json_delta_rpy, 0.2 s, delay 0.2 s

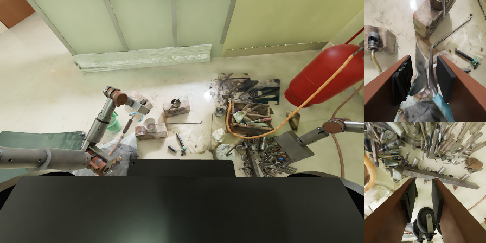R 330 -574 217, -16 19 -97, -95 -31 9, 20. L 612 250 251, 27 -30 -92, -60 -80 9, 30. Base. Camera 154 -1 930, 48 0 -88, 1 -100 1

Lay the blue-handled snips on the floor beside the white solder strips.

{"right": {"grip": 0.27}, "left": {"grip": 0.00}, "base": {"forward": -0.5, "left": -6.4, "turn_left": -1.2}}
